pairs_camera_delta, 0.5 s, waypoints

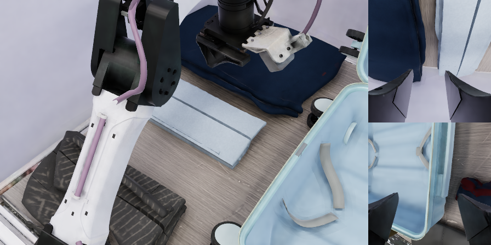R 481 253 480, 7 -16 98, 74 67 6, 88. L 70 -122 895, 11 64 76, -67 61 -42, 46. Camera 698, -1 -69 -72

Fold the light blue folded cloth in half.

R: rotation rx=+0.1 ry=+0.0 rz=+0.0 | L: position x=-15 y=-10 z=-19 rotation rx=+0.9 ry=-0.6 rz=+0.6 grip=+1
